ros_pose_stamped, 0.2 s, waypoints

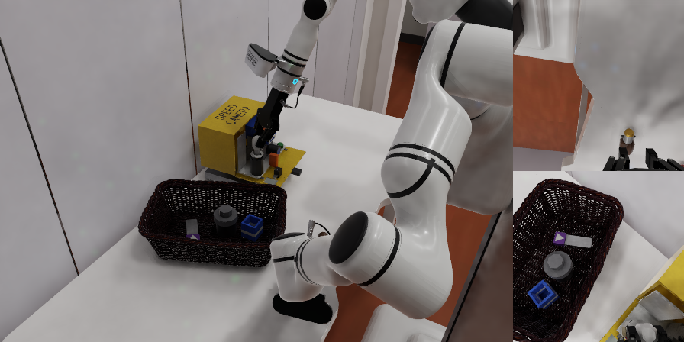R 421 -19 156, 25 30 -92, 76 -65 0, 22. L 189 134 50, 18 -75 -64, 97 23 0, 25. Camera -50 783 731, 42 -70 -58, -86 -51 0
right_pose: {position: {x: 0.4208, y: -0.0194, z: 0.1563}, orientation: {x: -0.889, y: -0.412, z: -0.181, w: 0.086}}
right_gripper: {position: 0.0218}
left_pose: {position: {x: 0.1894, y: 0.1338, z: 0.0501}, orientation: {x: 0.563, y: 0.709, z: -0.262, w: 0.333}}
left_gripper: {position: 0.0251}

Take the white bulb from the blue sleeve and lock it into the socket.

right_pose: {position: {x: 0.4208, y: -0.0194, z: 0.1451}, orientation: {x: -0.890, y: -0.410, z: -0.183, w: 0.085}}
right_gripper: {position: 0.0000}
left_pose: {position: {x: 0.1895, y: 0.1339, z: 0.0501}, orientation: {x: 0.564, y: 0.709, z: -0.262, w: 0.334}}
left_gripper: {position: 0.0263}
